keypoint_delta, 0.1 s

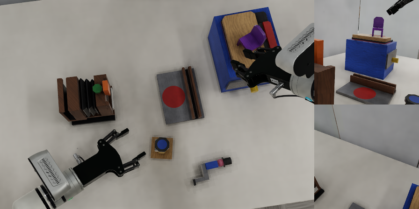R 167 699 274, -51 70 51, 73 3 68, 28. L -59 863 136, 80 22 55, 58 -7 -81, 60. Camera 921, 0 97 26, 100 0 0

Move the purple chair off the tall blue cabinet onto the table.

R508483516522507518523506502
